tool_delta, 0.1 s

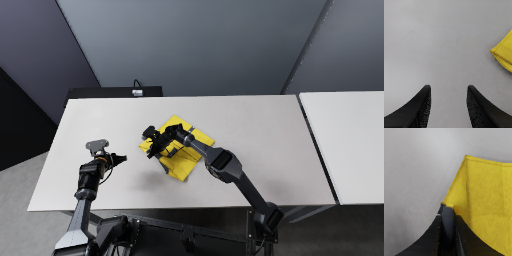R -205 946 473, -60 80 -2, 40 32 86, 12. L -357 843 388, -14 79 60, 97 0 22, 36. Camera 1013, 0 84 54, 100 1 0

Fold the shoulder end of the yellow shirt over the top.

R526504451520511509488 L499488498504500497501
